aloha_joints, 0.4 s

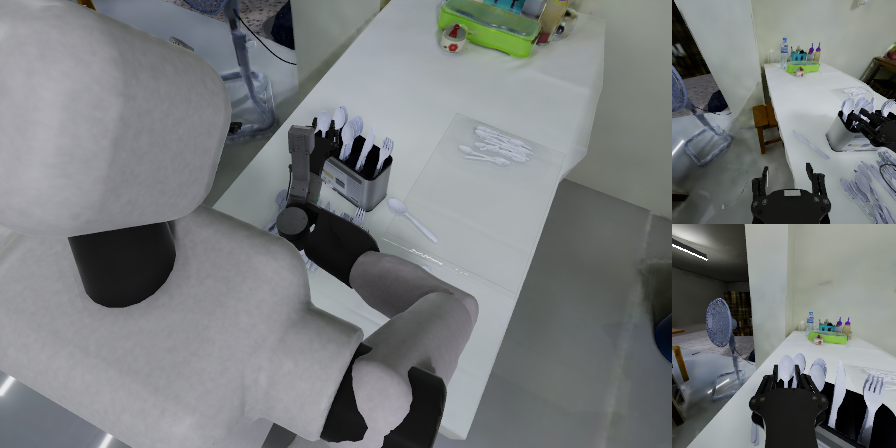R joints 41 11 -90 -78 39 -18 -63, 521 93 166, 97 24 6, 24 -97 0, 30. L joints 8 18 -19 -116 2 53 -43, 465 314 146, 77 -24 -59, -28 -96 3, 70. Camera -64 -215 839, 47 22 -85, 43 -90 0
[0.139, 0.317, -0.340, -2.018, 0.036, 0.926, -0.743, 1.00, 0.712, 0.193, -1.570, -1.365, 0.679, -0.314, -1.104, 0.43]

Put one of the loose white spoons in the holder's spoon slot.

[0.139, 0.317, -0.340, -2.018, 0.036, 0.926, -0.743, 1.00, 0.681, 0.187, -1.541, -1.349, 0.659, -0.311, -1.088, 0.00]
